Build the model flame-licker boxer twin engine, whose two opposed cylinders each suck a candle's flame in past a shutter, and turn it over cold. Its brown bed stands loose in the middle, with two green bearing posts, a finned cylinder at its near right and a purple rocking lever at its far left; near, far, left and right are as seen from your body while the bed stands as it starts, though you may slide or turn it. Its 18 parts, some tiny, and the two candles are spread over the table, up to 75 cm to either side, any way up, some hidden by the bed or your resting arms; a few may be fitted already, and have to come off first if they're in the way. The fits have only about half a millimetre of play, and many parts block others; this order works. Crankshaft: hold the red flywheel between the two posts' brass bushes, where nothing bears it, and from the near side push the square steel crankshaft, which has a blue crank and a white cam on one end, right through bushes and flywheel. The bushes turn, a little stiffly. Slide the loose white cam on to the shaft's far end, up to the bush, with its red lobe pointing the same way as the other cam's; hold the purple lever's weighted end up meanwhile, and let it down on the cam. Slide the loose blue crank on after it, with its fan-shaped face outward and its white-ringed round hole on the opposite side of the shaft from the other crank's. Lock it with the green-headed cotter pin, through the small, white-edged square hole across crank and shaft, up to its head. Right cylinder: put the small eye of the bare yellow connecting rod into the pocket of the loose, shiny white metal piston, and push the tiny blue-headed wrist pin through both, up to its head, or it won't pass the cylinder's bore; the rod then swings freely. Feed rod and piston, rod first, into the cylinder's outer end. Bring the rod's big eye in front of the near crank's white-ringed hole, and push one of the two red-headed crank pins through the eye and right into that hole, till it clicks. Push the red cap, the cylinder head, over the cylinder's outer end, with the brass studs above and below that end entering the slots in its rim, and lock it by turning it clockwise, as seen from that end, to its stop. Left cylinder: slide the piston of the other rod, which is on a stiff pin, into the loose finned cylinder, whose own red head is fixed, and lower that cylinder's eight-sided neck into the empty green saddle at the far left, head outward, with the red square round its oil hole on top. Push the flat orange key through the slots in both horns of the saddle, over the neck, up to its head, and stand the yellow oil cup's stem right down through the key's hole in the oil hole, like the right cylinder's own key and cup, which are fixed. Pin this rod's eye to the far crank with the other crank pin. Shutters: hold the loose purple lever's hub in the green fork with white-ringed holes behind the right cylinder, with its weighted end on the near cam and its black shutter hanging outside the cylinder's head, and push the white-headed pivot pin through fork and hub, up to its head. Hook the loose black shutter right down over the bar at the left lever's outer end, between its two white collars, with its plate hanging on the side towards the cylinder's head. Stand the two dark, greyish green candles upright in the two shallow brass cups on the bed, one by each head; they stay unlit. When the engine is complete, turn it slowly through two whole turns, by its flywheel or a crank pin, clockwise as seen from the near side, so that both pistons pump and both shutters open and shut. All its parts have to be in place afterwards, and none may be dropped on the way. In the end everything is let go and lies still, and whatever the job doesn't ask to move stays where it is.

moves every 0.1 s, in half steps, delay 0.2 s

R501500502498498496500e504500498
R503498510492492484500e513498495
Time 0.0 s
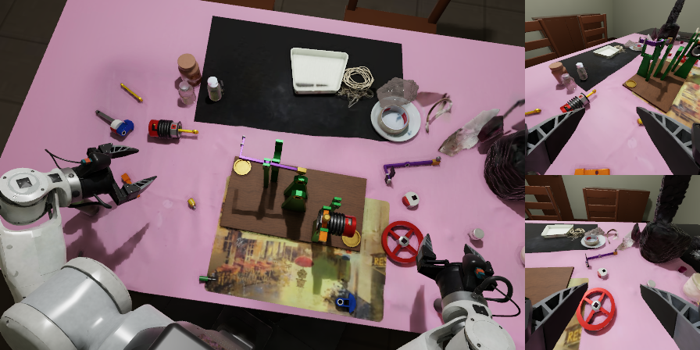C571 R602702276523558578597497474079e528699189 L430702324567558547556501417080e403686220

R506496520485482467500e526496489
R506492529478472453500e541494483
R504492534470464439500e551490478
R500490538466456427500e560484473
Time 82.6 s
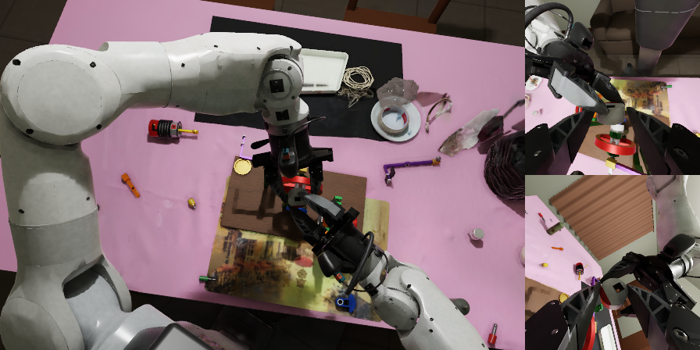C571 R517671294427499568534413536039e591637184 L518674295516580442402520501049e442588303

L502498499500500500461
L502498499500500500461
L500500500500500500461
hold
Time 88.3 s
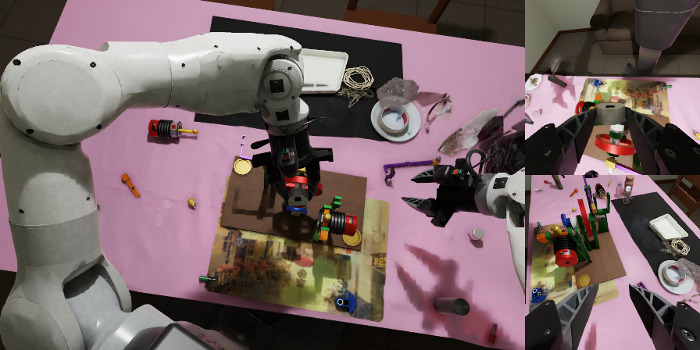C571 R582691303452583530548497587046e589621211 L518674295516580442402520501039e442588303

R508510503495500498500
R504508500
R500504500
R497504499
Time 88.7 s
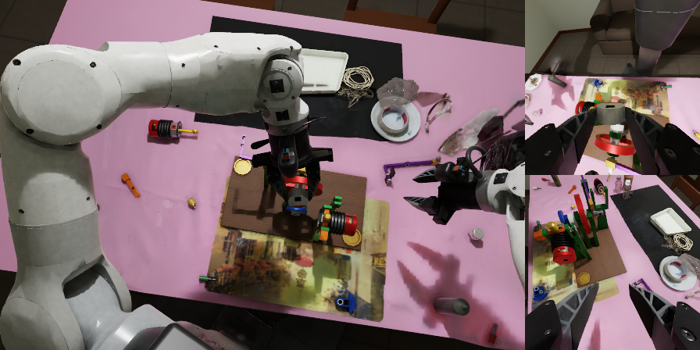C571 R584692304453584527549499587046e588622213 L518674295516580442402520501039e442588303

hold
hold
hold
hold
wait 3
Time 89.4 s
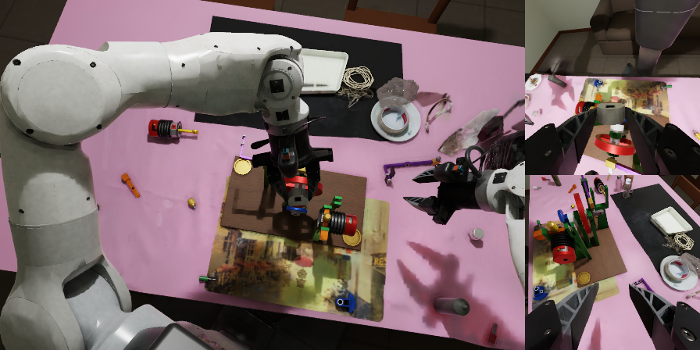C571 R583692303453584527549500587046e588622214 L518674295516580442402520501039e443588303

hold
L504506512504502500490e505504502
L510522540514506504490e523516508
L518544574527512508490e544534515
L528558601535516511490e559552519
L536564612538516512490e567564517
L536564612536512513490e568570514
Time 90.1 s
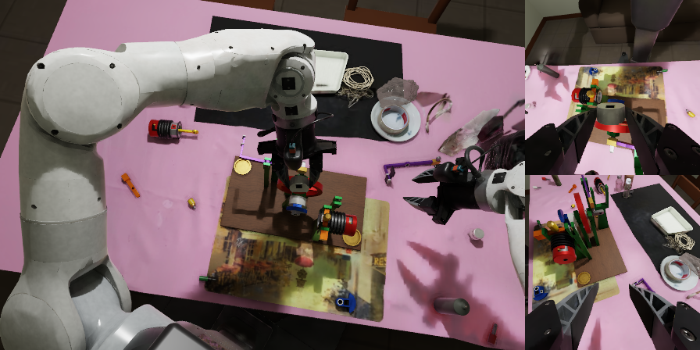C571 R583692303453584527549500587046e588622214 L521681309506590457402513512039e449594305

L529558598531508511490e559568510
L521546575523504508490e545558504
L513530545514502506490e528538501
L507512517e513518500
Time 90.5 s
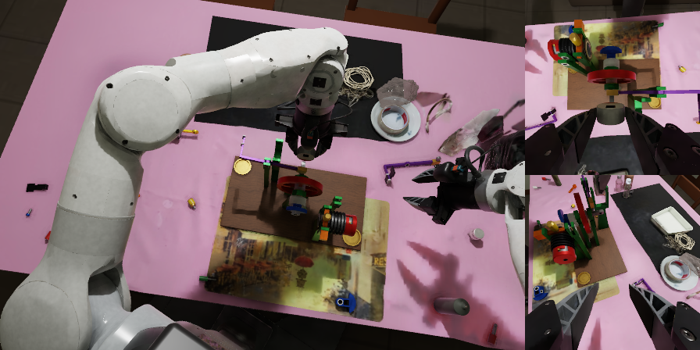C571 R583692303453584527549500587046e588622214 L526692330496598479402501520039e460605307

hold
hold
hold
hold
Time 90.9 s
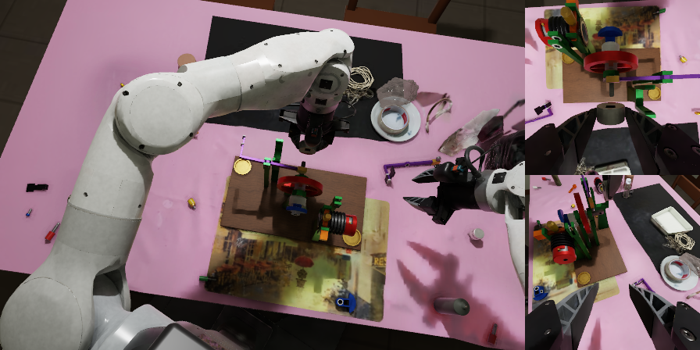C571 R583692303453584527549500587046e588622214 L527694332495598481402499521039e463610307

L501532502e505518502
L501590502e516546505
L497608495e518554504
L492564493e510532502
L496516497
hold
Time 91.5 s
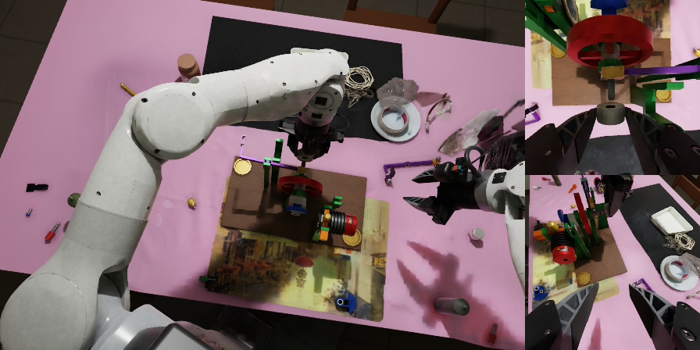C571 R583692303453584527549500587046e588622214 L526709332495598481402499521039e465616308

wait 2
L500500496499498498490
L498502492501496497490
L494502489
L493500488
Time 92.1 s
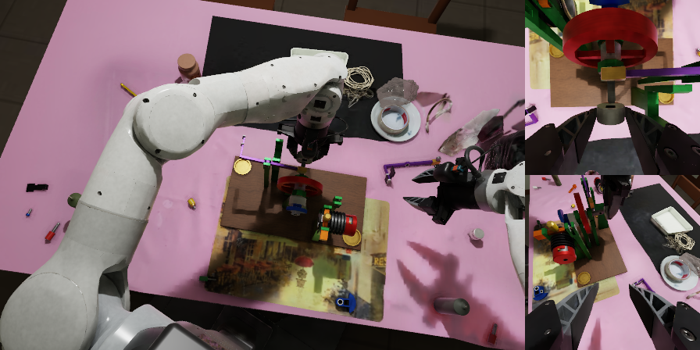C571 R583692303453584527549500587046e588622214 L527709331496598481402500519039e464616308

L495500491
L496500493
L498500492
L497500490
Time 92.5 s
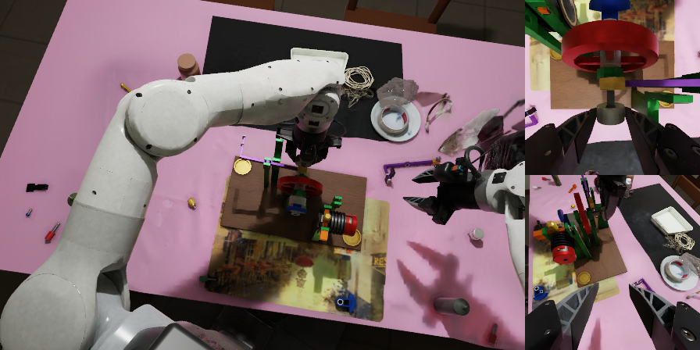C571 R583692303453584527549500587046e588622214 L526709329497598482402500519039e462614308

L497500490
L496500493
L496500493
L497500495
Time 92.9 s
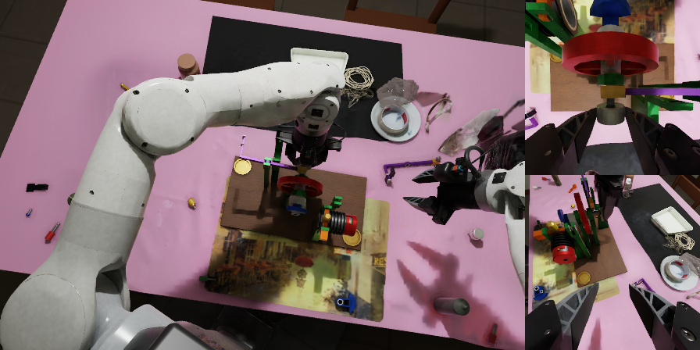C571 R583692303453584527549500587046e588622214 L526709327497598482402500519039e462614309

L497500495
L497500495
L496500493
L496500493
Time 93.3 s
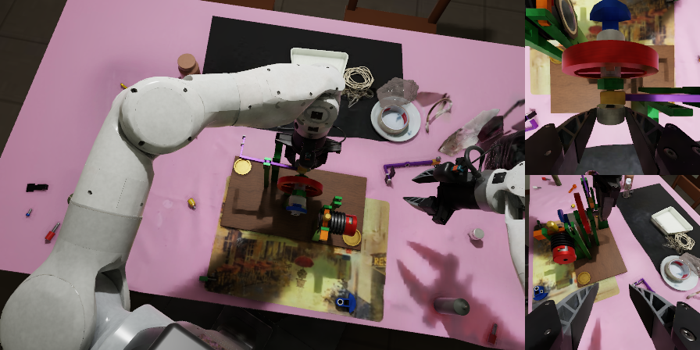C571 R583692303453584527549500587046e588622214 L525709326497598482402500519039e461613309

L498500496
L498500496
L497500495
L496500493
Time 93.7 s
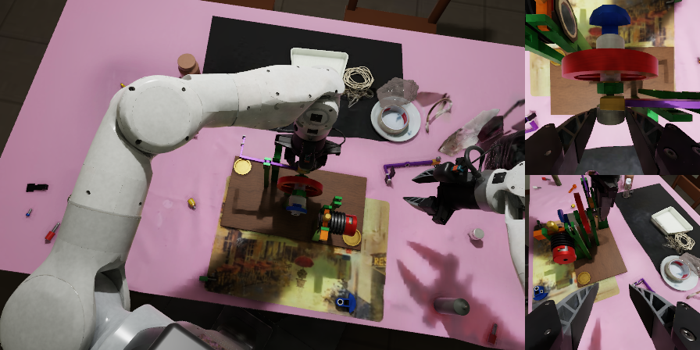C571 R583692303453584527549500587046e588622214 L525709325497598482402500519039e461612309

L496500493
L498500496
hold
hold
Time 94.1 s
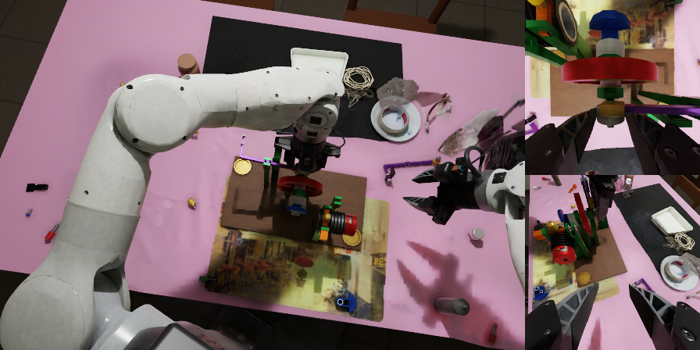C571 R583692303453584527549500587046e588622214 L525709324496598482402500519039e460612309

hold
hold
L498500501500500500514
L500500500500500500507
L500500500500500500506
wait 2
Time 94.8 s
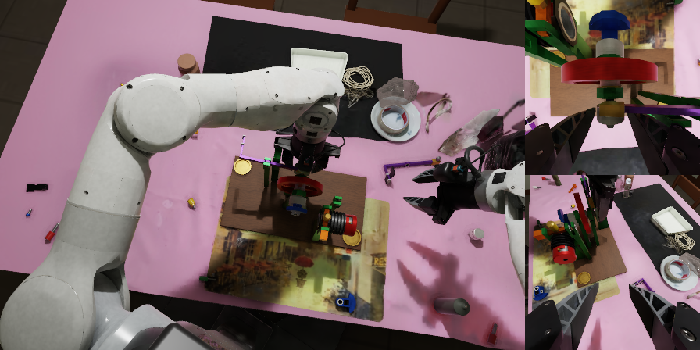C571 R583692303453584527549500587046e588622214 L525709324496598482402500519047e460612309

hold
L500498500
L500494500
L501484502
L499478503
L502474504
L503472505
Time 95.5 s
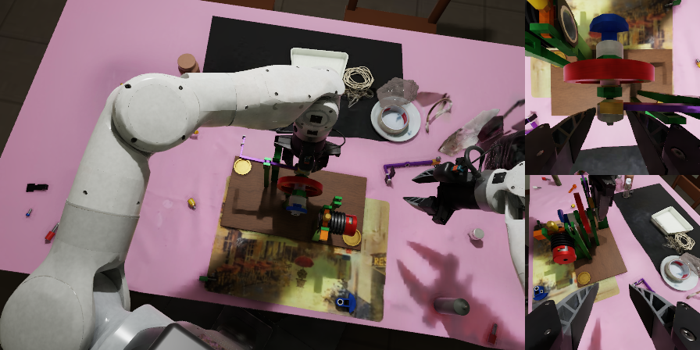C571 R583692303453584527549500587046e588622214 L525707324496598482402500519047e460611309

L502482504
L502492504
hold
hold
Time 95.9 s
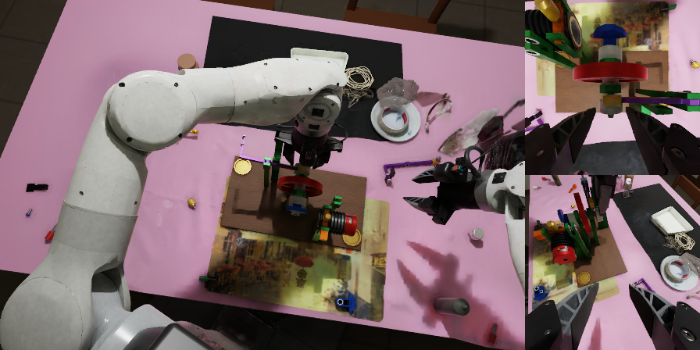C571 R583692303453584527549500587046e588622214 L525704325496598482402500519047e459608308

L482466505499498503500e487476498
L447402512499494507500e459434490
L440386515502494508500e450422486
L470432511e470456491
L491484500
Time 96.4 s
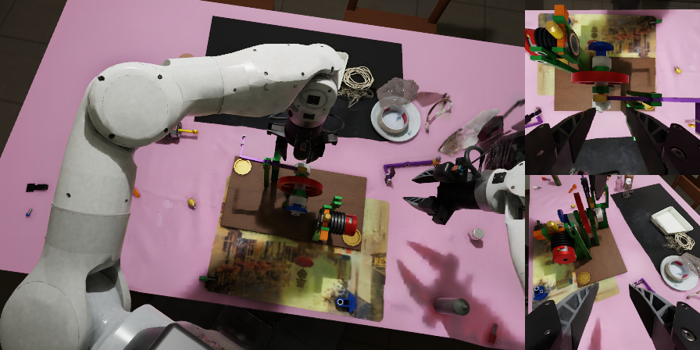C571 R583692303453584527549500587046e588622214 L517689327493598481401496516047e455602308

L496502497
hold
hold
hold
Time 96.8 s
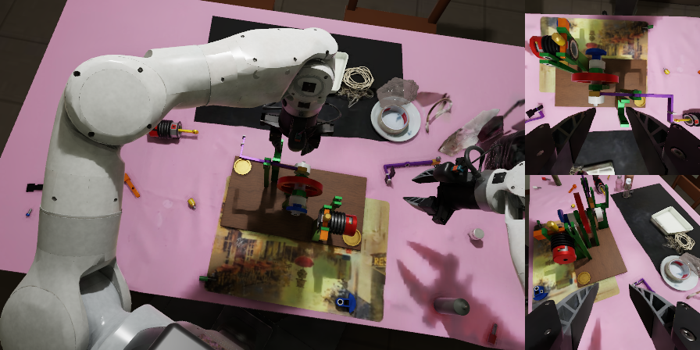C571 R583692303453584527549500587046e588622214 L516687327493598481401496516047e453598307

L499500498500500500460
L500500500500500500460
L500500500500500500467
L500500500500500500487
hold
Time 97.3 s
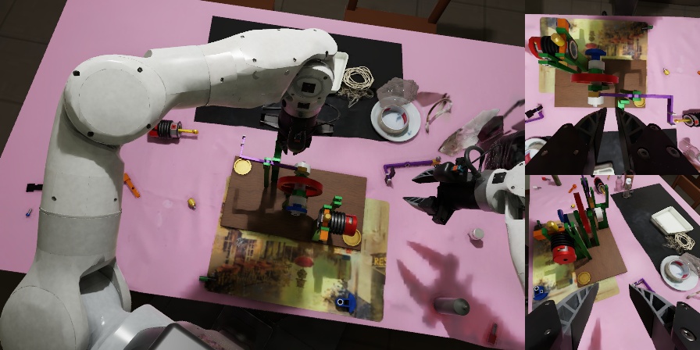C571 R583692303453584527549500587046e588622214 L516687327493598481401496516000e452598307

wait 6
L470502502500496504500e486488498
L397510502498486513500e450466495
L342516492492476520500e421452487
L361512485491478518500e432460486
